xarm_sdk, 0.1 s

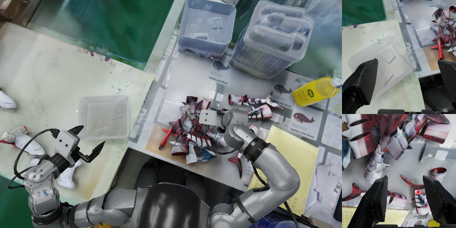R 303 -128 125, 13 2 -99, 99 2 13, 47. L 161 276 231, 74 -34 -58, -38 -92 4, 80. Camera 149 39 858, 20 2 -98, 19 -98 2
right.set_servo_cartesian([302.8, -128.0, 124.5, 172.6, -0.8, 91.3])
right.set_gripper_position(497)
left.set_servo_cartesian([160.8, 275.7, 230.9, 176.0, -54.7, -19.3])
left.set_gripper_position(850)

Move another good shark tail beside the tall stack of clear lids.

right.set_servo_cartesian([259.5, -74.7, 126.6, 177.9, -1.1, 81.4])
right.set_gripper_position(501)
left.set_servo_cartesian([160.8, 275.8, 230.9, 176.1, -54.6, -19.4])
